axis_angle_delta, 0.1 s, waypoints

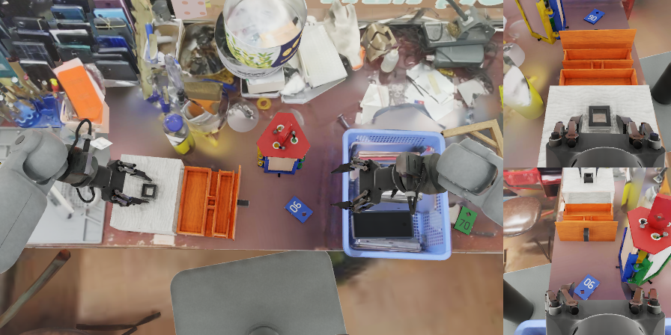R 362 -209 164, 13 63 -76, 97 -22 -1, 73. L 445 213 105, -15 -55 -82, -96 27 0, 52. Camera 177 11 1228, 24 -4 -97, -18 -98 0

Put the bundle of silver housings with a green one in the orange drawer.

right position: 0.1 -5.3 0.2; rotation: -0.37 -0.11 -0.92 2.0; gripper: 7.5
left position: 0.0 0.1 0.0; rotation: -0.59 0.78 0.20 0.7; gripper: 5.2
